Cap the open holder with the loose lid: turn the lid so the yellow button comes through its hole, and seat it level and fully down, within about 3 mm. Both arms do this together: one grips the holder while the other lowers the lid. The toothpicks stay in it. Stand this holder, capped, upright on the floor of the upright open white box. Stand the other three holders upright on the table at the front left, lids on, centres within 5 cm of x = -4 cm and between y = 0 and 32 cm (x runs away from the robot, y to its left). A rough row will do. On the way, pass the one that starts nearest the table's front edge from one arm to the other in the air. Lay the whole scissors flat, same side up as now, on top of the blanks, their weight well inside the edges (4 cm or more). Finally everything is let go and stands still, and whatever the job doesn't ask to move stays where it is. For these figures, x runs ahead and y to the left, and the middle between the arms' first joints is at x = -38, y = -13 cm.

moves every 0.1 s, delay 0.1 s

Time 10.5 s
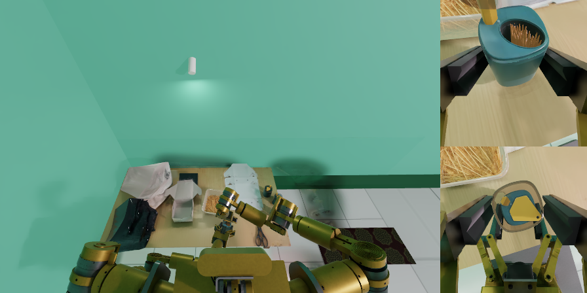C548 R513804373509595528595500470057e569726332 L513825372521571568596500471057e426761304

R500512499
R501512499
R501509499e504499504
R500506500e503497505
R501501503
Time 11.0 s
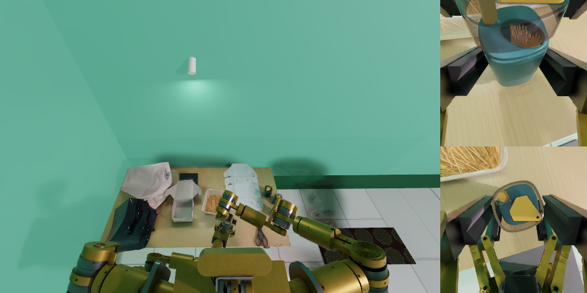C548 R513809373509595528595500470057e570727332 L513825372521571568596500471057e426761304

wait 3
R501502501
R501503501
R501505500
R501506500
R501507499
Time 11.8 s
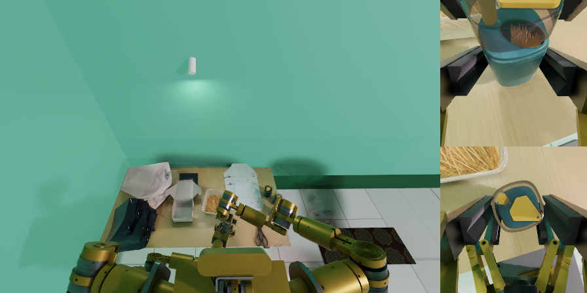C548 R513811373509595528595500470057e570727332 L513825372521571568596500471057e426761304

R500507499
R500506499
R500504499e502498504
Re502497504
R501500502
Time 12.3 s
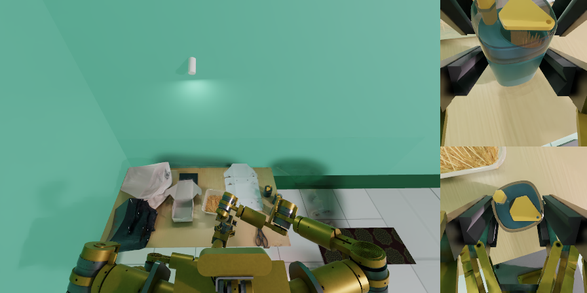C548 R513814373509595528595500470057e571728332 L513825372521571568596500471057e426761304

hold
hold
R500500500500500500519
R500499500500500500518
R501500500500500500516
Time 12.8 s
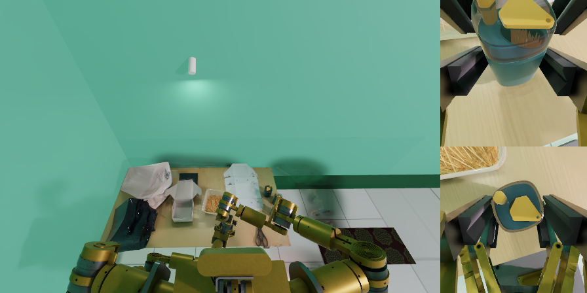C548 R513814373509595528595500470070e571727333 L513825372521571568596500471057e426760304

R500500500500500500505
R499496499 Le500497508
R499491498 Le500496510
R498481495
R497471492
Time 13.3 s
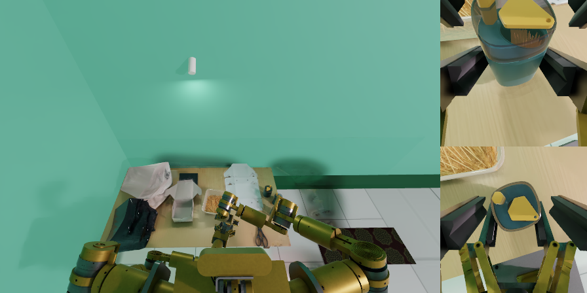C548 R514810372510595528595499469073e572727334 L513824372521570568596500471057e426760306

R506474494503499500500
R517480497505499499500 L500499499
R538493502508499498500e532514515 L498495500
R556502505511499497500e545522516 L498492501e499495512
R568509509512499495505 L492489503500499500490e496496514
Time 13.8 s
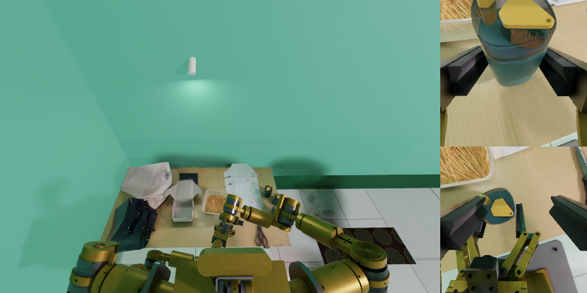C548 R524801370511592537595501470073e579730337 L513823372521571568596500471057e425760307

R569513507512499495505 L487485508501498500490
R570514506513499495506 L478485510500497500490
R567513506512499496500 L471486511500496500490
R568514506512499496500 L462488515500494500490
R569514506512499495500 L456490517500494500490
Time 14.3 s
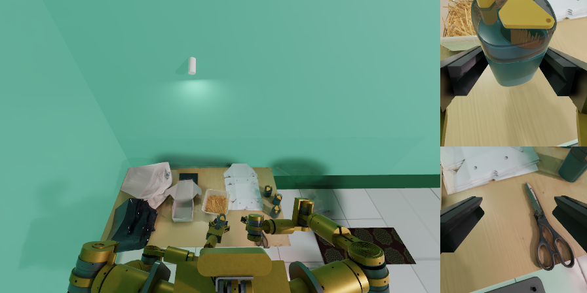C548 R562807375516578560596502472079e608741341 L500815377516570569597500477057e417759312

R570516507511499495500 L449490520500493500490e467500514
R568516509511499495500 L445492520500493501490e465499514
R557518511509499496500 L442491523500493501490
R544519513506500497500 L440491523500492500490
R527514511503500498500 L440491523500491500490
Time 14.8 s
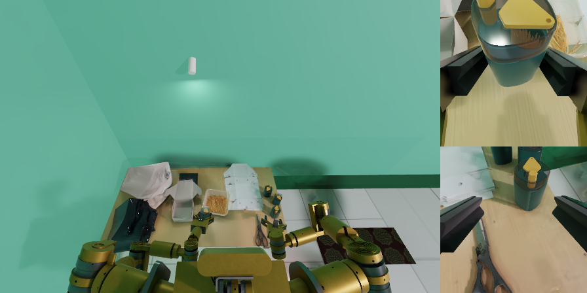C548 R591815382519564574596502474079e631744340 L472810387508570571600499490057e400760316

R512509507 L442493521500492501490
R505503503e499495505 L447494519500493501490
R503500501e496495506 L450495518500493501490
R500499502 L458497516500494500490
L463498514500495500490
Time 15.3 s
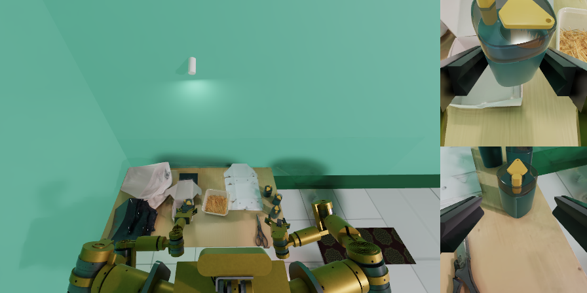C548 R595817384520564574596500474079e635743340 L446807397498570571600500503057e385758317

L471501510499496500490
L478504507
Re495496505 L486506504500498501490
Re494495506 L491507502
R499498502 L497505500
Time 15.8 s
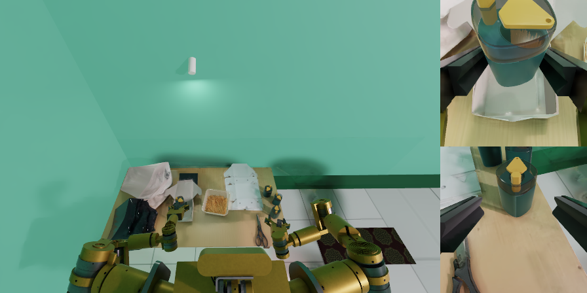C548 R594817384520564574596501474079e635742341 L435808400494571571600500508057e378756317

L499503500
Le500503495
Le500503495
L501501498
hold
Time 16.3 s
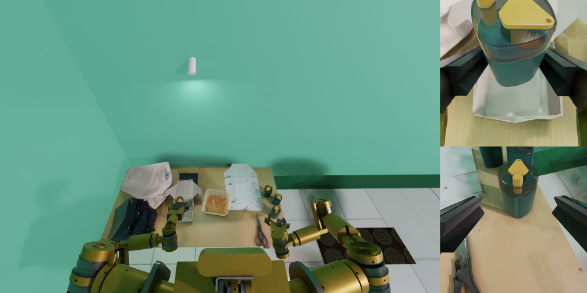C548 R594817384520564574596501474079e634742342 L435809400494571571600501508057e378757316

hold
hold
R501503503 L501501500
R502505506 L501502500
R505512515 L502508500500501499490
R508519523 L503514500
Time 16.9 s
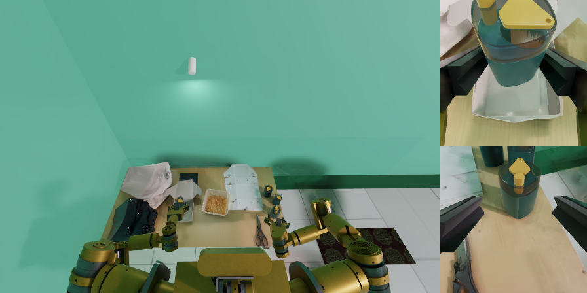C548 R594819386519564574597501474079e635741342 L436810400495571571600500508057e378757315

R511520524 L501523500500501501490
R510519523 L502528500
R508513516 L500532499
R505506509 L499532499
R502503505500501499460 L498526499
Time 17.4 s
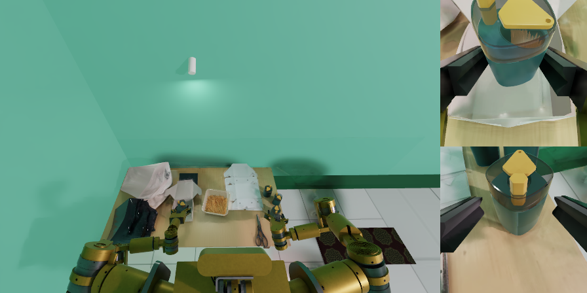C548 R597828396520564574597501474079e638740342 L437823401496570571600500506057e377758313

R501501501500501499460 L498520499
R500500500500500500460 L500514499
R500500500500500500460 L500509499
R501500500500500500460 L500505500
R500501500500500500460 L500502500
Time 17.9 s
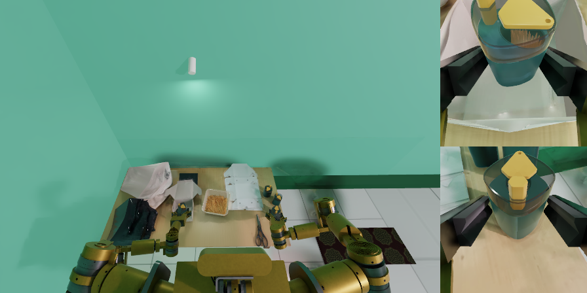C548 R598828397521563574596500473063e638740342 L436831401495570571600501506057e377759311

hold
hold
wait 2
R500498500 L500501500500500500520
R500497500 L500500500500501499520
R499492500 L500500499500500500518
